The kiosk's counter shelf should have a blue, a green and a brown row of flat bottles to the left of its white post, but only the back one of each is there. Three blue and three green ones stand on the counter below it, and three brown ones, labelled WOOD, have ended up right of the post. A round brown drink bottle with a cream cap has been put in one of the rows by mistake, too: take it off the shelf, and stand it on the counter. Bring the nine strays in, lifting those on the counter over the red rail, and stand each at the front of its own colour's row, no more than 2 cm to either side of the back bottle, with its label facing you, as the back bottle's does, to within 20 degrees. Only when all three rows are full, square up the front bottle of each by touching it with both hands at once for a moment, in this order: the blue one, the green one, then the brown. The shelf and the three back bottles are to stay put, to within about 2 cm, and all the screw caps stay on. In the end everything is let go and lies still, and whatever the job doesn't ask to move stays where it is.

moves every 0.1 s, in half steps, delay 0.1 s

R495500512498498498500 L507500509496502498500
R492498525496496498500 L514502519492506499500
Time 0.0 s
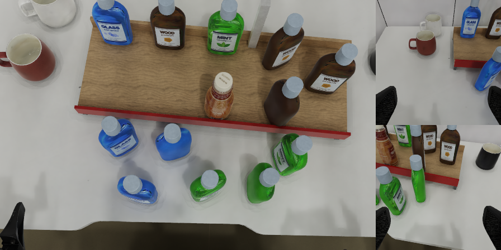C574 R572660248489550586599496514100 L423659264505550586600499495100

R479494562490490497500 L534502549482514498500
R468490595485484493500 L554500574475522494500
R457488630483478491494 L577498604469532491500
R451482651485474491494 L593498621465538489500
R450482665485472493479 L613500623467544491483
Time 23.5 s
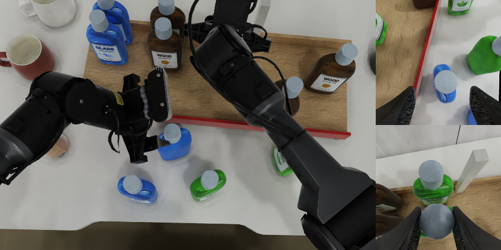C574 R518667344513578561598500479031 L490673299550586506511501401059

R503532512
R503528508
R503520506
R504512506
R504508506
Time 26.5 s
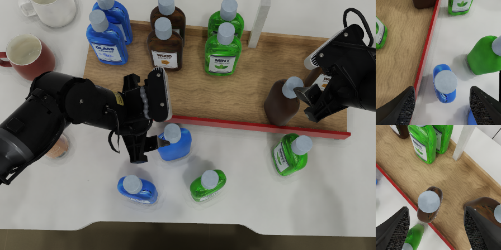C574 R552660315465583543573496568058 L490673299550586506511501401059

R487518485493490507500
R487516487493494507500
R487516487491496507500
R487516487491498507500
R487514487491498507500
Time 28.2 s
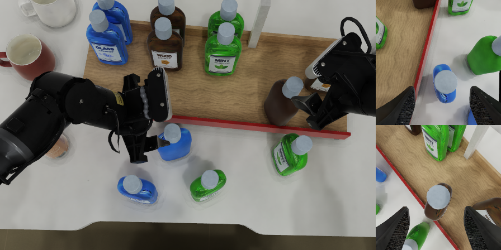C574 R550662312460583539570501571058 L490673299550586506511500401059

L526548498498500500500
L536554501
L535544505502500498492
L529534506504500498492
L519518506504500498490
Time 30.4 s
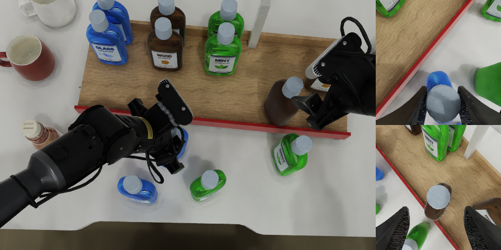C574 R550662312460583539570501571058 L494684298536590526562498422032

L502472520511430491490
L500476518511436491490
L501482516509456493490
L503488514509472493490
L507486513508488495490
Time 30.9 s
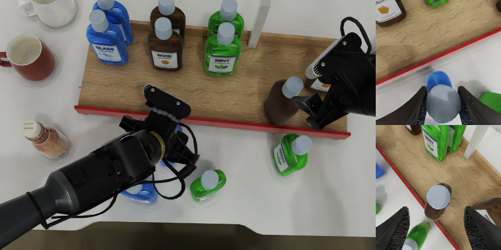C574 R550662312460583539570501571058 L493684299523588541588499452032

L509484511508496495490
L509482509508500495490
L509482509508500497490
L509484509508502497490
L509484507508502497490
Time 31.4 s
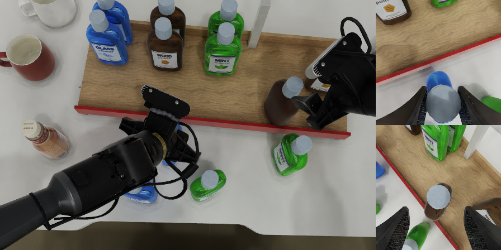C574 R550662312460583539570501571058 L493684300522588542589499454032

L507484507506502497490
L506486505
L506486505
L506490503
L504492502
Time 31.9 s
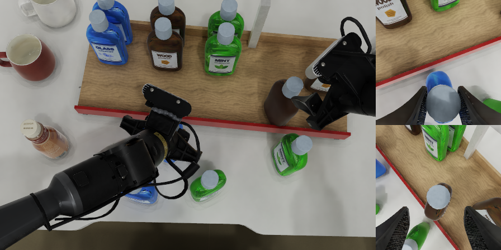C574 R550662312460583539570501571058 L494683300523587544589500454032

L502496500
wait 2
R493514509 L498502502500500496490
R485528515 L494508503
R478544524 L492508505497500494490
R472552526 L490510503
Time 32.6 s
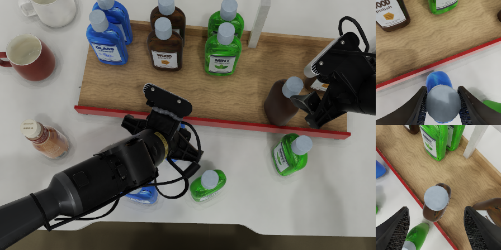C574 R550665314460583539571501570058 L494683301525586544588499453032

R474546522502500500493 L490506501
R477534518504500500493 L492504499
R485518511504500500491 L494506497498498498514
R489510507502500500494 L494508497496498500512
R492504503502500500492 L494508497496498500508
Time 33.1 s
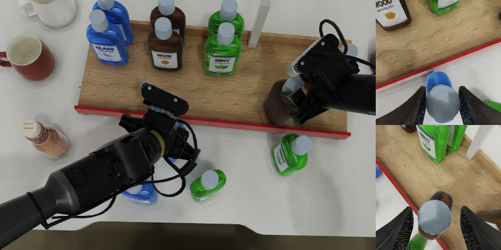C574 R547672317461583539571501570047 L494682301526586544588498453043

R492502501502500500495 L492512497
R494498503502500500472 L489510493494498503500
R494496501502500500474 L487508491494498503500
R496496500502500500486 L483496483494498503500
R496496500502500500486 L478486478494500504500
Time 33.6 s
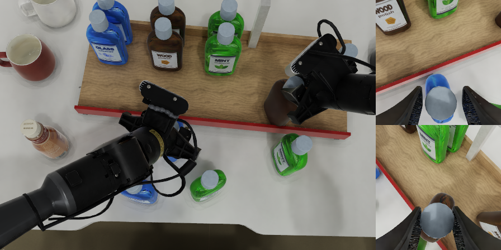C574 R546672318460583539571500571031 L494680301527585545588497452043

R496492500502500500486 L476482474493508507500
R496488502 L476482472491518509500
R497482508502512500490 L478492478489536511500
R495476514502522500490 L479500486489548511500
R496474518502542502490 L477506492491558509500
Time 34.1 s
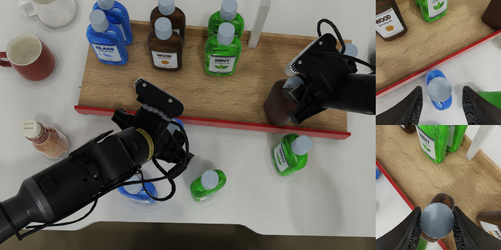C574 R546672318462584539574502567031 L492673299533586540578498438043

R498470524506556501490 L479506490493562507500
R500470524508566501490 L481506490494566504511
R502468524510568501490 L485506487494570503511
R504468524510568501490 L487506487496572498511
R506468522510568501490 L489508487497574494506
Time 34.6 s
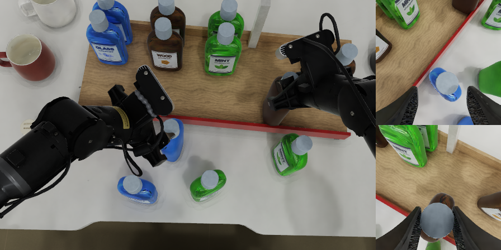C574 R545672320482586549595502532031 L488670300546586523543501410055

R506470522512572501490 L491516487497566492500
R502474522512574501490 L495520486495560490500
R502478520512570501490 L501526486493542491500
R502480518510564501490 L507530485491530493500
R501484514510544499490 L507528483488516495500
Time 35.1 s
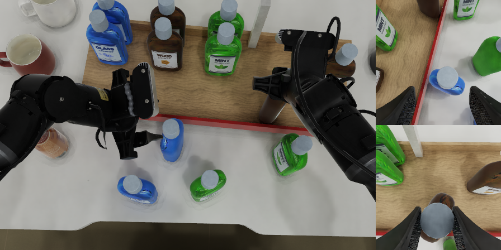C574 R545672322509585552599500483031 L487670301557582509508506400058

R503488512510528499490 L505526484486508497500
R503488510508512497490 L501522484486504499500
R503486510508506497490 L501522484486502499500
R503486508506502497490 L501522484486502501500
R503486508506500497490 L499522484486500501500
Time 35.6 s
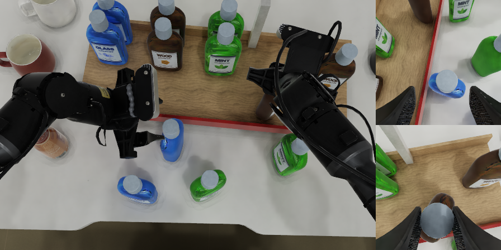C574 R545672323515584552596500471031 L488671301558581507505505400058

R503486508506500497490 L499518486488500501500
R503486508506500497490 L499514490490500501500
R503488508 L499508494
R501488506 L500504496
R500488504
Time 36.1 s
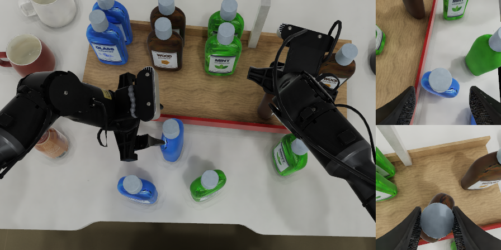C574 R545672323517583553596499471031 L488673299557582502504500400058

R498490502
R498494500
R498494500
R498496500
R500496500
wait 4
R498500500 L510514503
R498506500500500498490 L520528504
R498506500 L531544507
R498508500 L541552509
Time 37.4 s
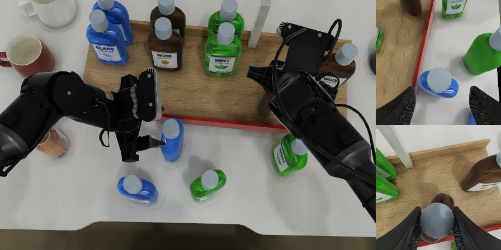C574 R545671324517583554596499471031 L489677299557582501505497400058

R500508500 L539544509504500498492
R500508500 L531532507506500497492
R500510500498500498514 L521516506506500497491
R500512500496500498512 L514508505506500497495
R500512500496500498509 L508502505504502498493
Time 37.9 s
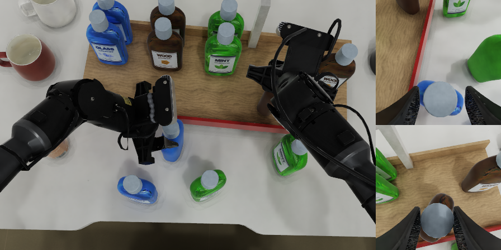C574 R545670324517582554596499471042 L494684300557582501506497400047

R500514496 L506500503504502500495
R499512492 L506496505504502500472
R499510488 L507492507506500497474
R496494478494498499500 L506494505506502497486
R495480470494496501500 L506494505506502499486
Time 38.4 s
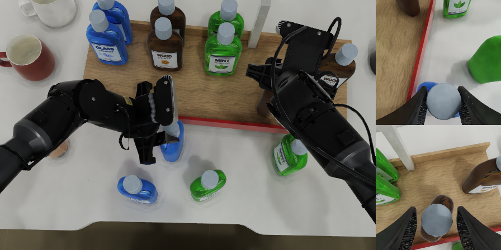C574 R544670324517582555596499471042 L494684300557582501506497400032

R499474470492484501500 L506490505504500500486
R502474472490472503500 L506484505
R508486479490452503500 L502474502504496500490
R515494487490440505500 L498462498506492497490
R517502491495432506505 L480436496506472497490
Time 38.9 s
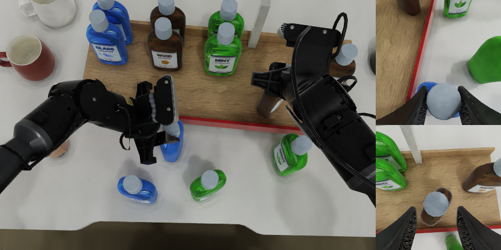C574 R545663320503584555600500494042 L494684300557582502508496400032

R513504491499430506505 L465412493508452497490
R509504491505432508509 L451396512506432497490
R507504491509434507506 L443390537508420495490
R507504491513436509509 L437404564510412495490
R507504493515436511506 L436412578512410495490
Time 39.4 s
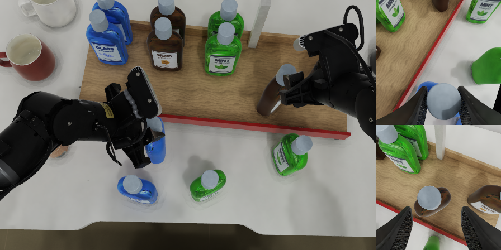C574 R549662318475582552592503540054 L484670301548585523549496413032

R507504493519436514506 L438428594514410495490
R505504492521436516500 L439440606514410495490
R501508490519442516500 L439452614516410495490
R497512490520448518500 L438466618514408495490
R492522495511462517500 L431480614512408497490
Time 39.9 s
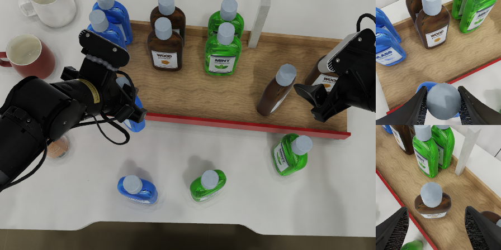C574 R551661318448571548567499574060 L472664318523585548591498459032

R488524499507474513500 L429488608512408497490
R488520499501486512500 L432494596512416499490
R492518497497494508500 L439496583512424499490
R494514497495498508500 L455490564512444499490
R496514496493500509500 L468482547512462499490
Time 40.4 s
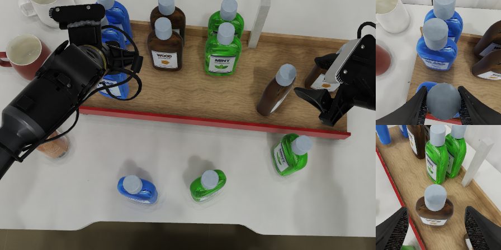C574 R551662318441566546559496581060 L460670334492585552599500515032

R496514496493500509500 L481474532512480499490
R496514496493500509500 L490470521512492501490
R496512496495500506500 L493468517512498501490
R498508498 L493468517512500501490
L495468516512500501490
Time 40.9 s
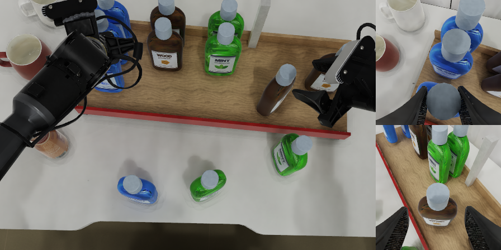C574 R550664318439566544559500581060 L458671336488585552597500523032

L495468514512500501490
L495472512510500499490
L499478508506500499490
L500484504
L500488502
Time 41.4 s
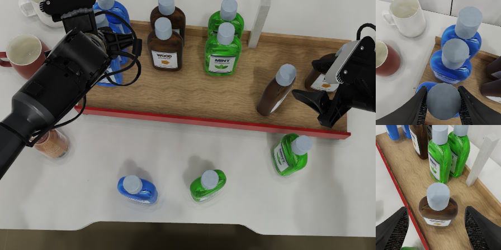C574 R550664318439565544559501581060 L457668338487583555597500523032

L498494500
hold
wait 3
R489510509 L498510502500498498490
R477522518 L496520504502496496490
R466534527 L496528504
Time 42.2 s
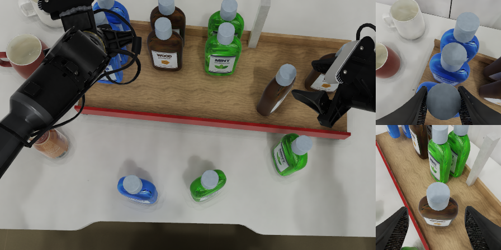C574 R549665318438566543559502581060 L457667338487582555597499524031

R459538534 L499534506502496496490
R464532529502500498491 L501528506
R472524524502502498491 L502522504
R483510515504502500490 L504518504
R491500511504502500494 L504516502
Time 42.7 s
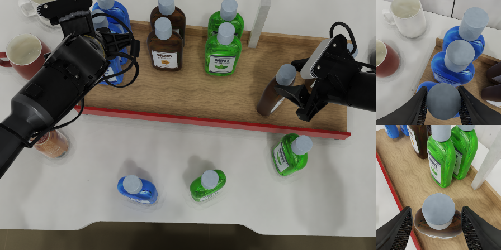C574 R543672323439566543559502581049 L456670339487582556597498526031

R495496506504500500493 L504514502
R494498504502500500495 L504514502
R494496504502500498472 L504516502498500500514
R494492504504500498474 L502520500498500500512
R496490504504500500486 L502518500498500500508
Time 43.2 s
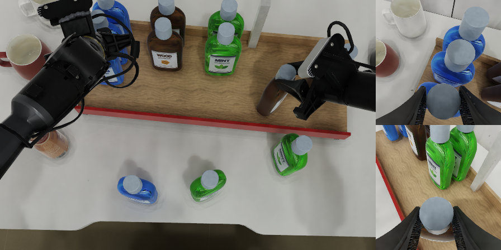C574 R543672323439566544559502581031 L457670339487581557597497525042

R498492504504500500486 L500518498
R498488502502500500486 L499516492494500501500
R496484502 L499514488494500501500
R490472505502504500490 L502506480494500503500
R483462508504506498490 L504496472492500501500
R453448514504520500490 L504492457492502503500
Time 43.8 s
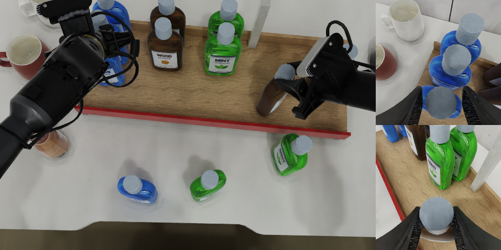C574 R542672323439567543560503580031 L457668339488580559597496525042

R425434520508532499490 L509490445490506503500
R408426524510540501490 L519500420488516503500
R404424526512544503490 L524514402486524505500
R414430527512542505490 L533528367484536505500
R420436527514538505490 L541534342487548507500
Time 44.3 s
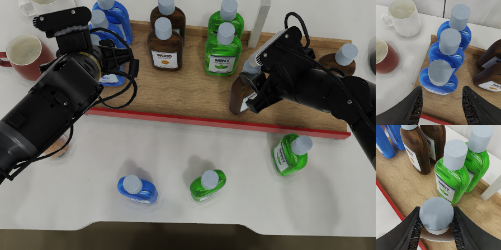C574 R523668324452570553576503565031 L460664325494580559599497514042

R426442528514534505490 L545536326488556505507
R426450530514532505490 L547534321490562505507
R422456533514534505490 L543536322492564503511
R419456535515536507490 L541538322494566503508
R407464536513546507490 L533540341496560504507
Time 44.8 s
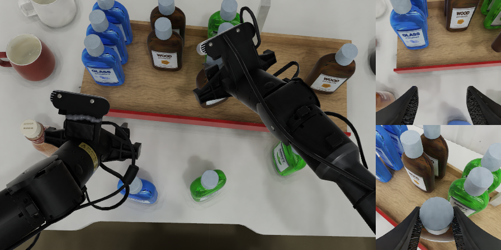C574 R509666327465571562587501548031 L468666294515581556597499476054

R399470537513554507490 L528540359496556504500
R403476536513558507490 L514540404497538506500
R415480533512558505490 L505542439497524508500
R444476529512544505490 L497534470497510508500
R470472523512532505490 L497526484497504506500
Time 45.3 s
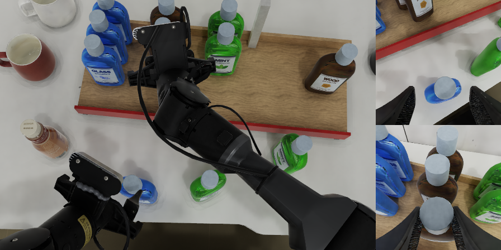C574 R487671333492570571599499512031 L473671272532581549584499446059

R491464517512518503490 L497518490
R501456516514508503490 L495516492
R503452514514502503490 L495516492499502506500
R501452512512500503490 L495518492499502506500
R501454510512500505490 L496514494
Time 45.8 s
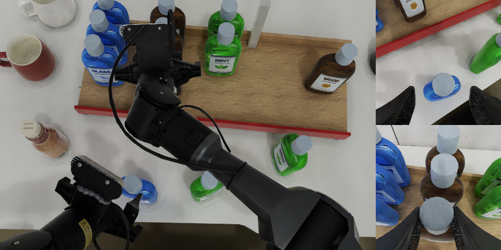C574 R487672334498570572600498505031 L473672272533581549584499445059

R501454510512500505490 L498510496
R501460508510500503490 L498506498
R499464506508500503490 L498504498
R498472502506500503490 L498504500
R498484500
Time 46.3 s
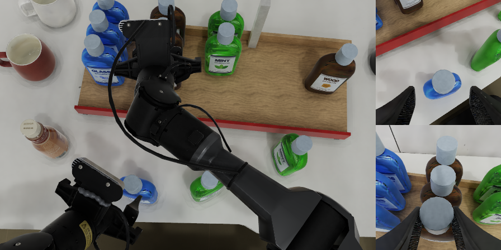C574 R486667335497566575600499504031 L473673271532581548584500445059

R500494498
hold
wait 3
R502512500498498502490
R504520500
R504528502
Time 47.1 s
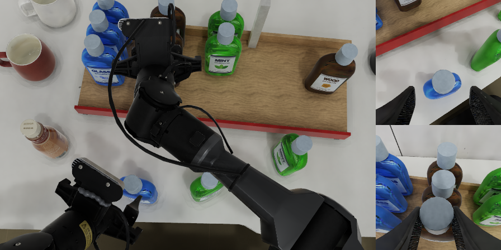C574 R486667335496566575600500505031 L473673271532581548584500445059

R504532504498498502490
R504526506
R504518506
R504508506 L507516507
R505502508 L511532515
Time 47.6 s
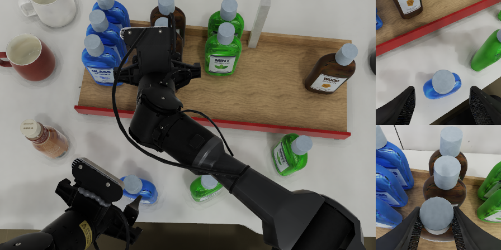C574 R486672334495567574600501506031 L473673271532582548584500445059

R507500507 L520544522
R507500507 L528548528
R507504507500500500514 L528538526501502494492
R506508505500500500513 L526526522501502494492
R504508502500500500509 L519512512501502494490
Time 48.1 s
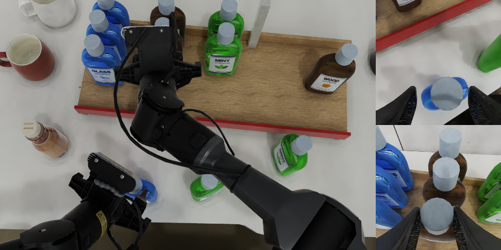C574 R486669335494565576600502507042 L475684275529583547584501446052

R504518500 L513502507501502494494
R505530494494502495500 L510498503502502496493
R505532490492502495500 L508496503
R506524479492502495500 L510492503502500496473
R510518471492502495500 L510490503501500494474
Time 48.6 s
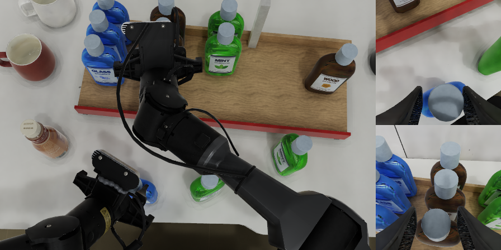C574 R486667335492563577600503507043 L476684276530583547584501445031

R519514460490504495500 L508490503502500496486
R524512450487506493500 L508490503502500496487
R543520442485510493500 L508486503502502496487
R559526439481514494500 L508484503
R590536428478520496500 L507474507
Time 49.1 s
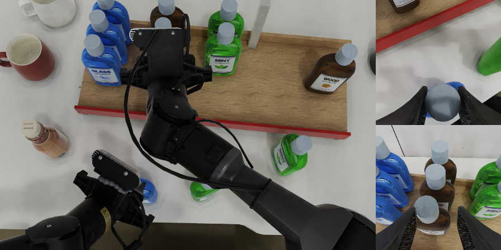C574 R492662327495565576600504504043 L476684276530583547584501445031

R611540418474526496500 L505464512502500496490
R629544407472530498505 L497446536501496494490
R638546404472534500505 L491432557503492494490
R644546401472536500511 L480418590503490492490
R648546401474538500508 L469408613505488492490
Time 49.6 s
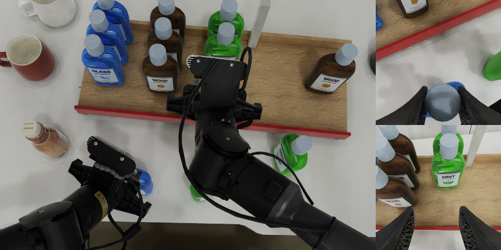C574 R516663311504573568599506487050 L473678284527584548586501449031

R646548401474538500509 L461406628505490494490
R646552401476538500505 L459412632506492496490
R627556407476538496500 L455422636506496496490
R609556412475536492500 L456430638506498496490
R577554435479530492500 L461448626508500495490
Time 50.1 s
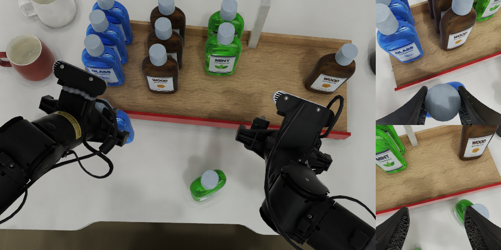C574 R542667294517579559593507464058 L462666311523584549590501457031

R556552455481522492500 L465464611508502495490
R534544471485514491500 L480476576509502493490
R520536478485510493500 L490480551507502493490
R512530481487508493500 L502474528509502493490
R513528483487506493500 L508468521511502493490
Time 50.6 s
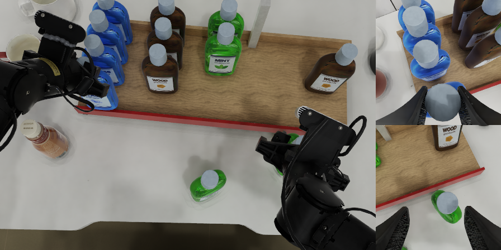C574 R548670291522581555590505457058 L456667325522585547590500457031

R511528483487506493500 L509464515511500493490
R511528483487506493500 L509464513511500493490
R509524485490504495500 L509464513511500493490
R505520492492502495500 L509466513511500493490
R504512496 L507470511509500493490
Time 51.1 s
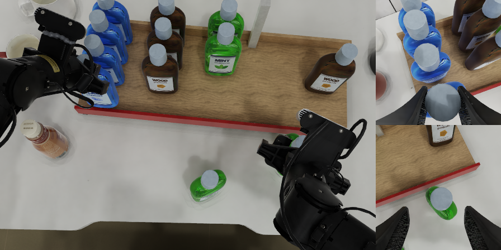C574 R549672288524582551589501455058 L457665326523584548590500457031

R502506500 L505478508508500495490
L503484506508500497490
L502488502
L500492502
hold
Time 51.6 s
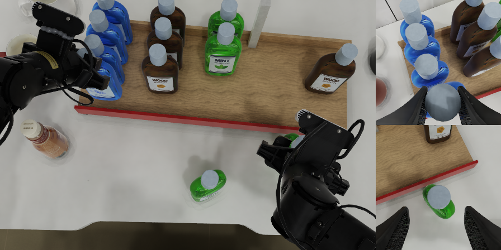C574 R549673288526583550589500455058 L457662327525582552590500456031

hold
hold
R505514508 L496512498
R509530517 L496522500498502502490
R512544527 L494536501
R511550533 L494544501
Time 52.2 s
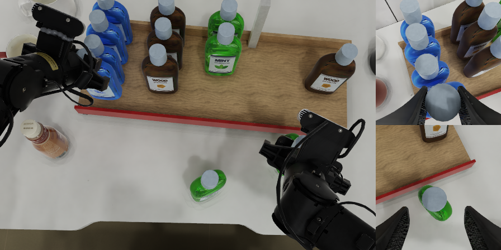C574 R552677289527584548588498453058 L457664327525582552590501456031

R509540531504498502492 L496548500496502502490
R506530528504498502492 L500548500
R502514520504498502490 L502540502
R499506514504498502494 L502534502
R497500508504498500493 L502524500
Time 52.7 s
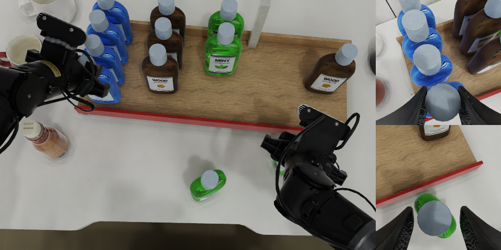C574 R553683293526584548589498454046 L456670327525582552589501455031

R497498506 L502518500
R497494506504500502472 L502516500
R495492506504498502474 L500516500
R495492506504498502486 L500518498494502501514
R495492506504498502486 L500520496494502501513
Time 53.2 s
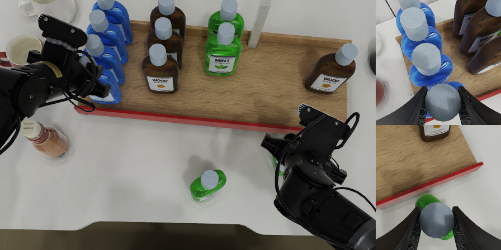C574 R553684294527583548589498454031 L456671327525582552589501455033

R495488506504498502486 L500514496496500500509
R495486506 L499514494
R493474507504496502490 L497514488492500503500
R489462507504494502490 L495510484492500503500
R473436508504478502490 L492498475492500503500
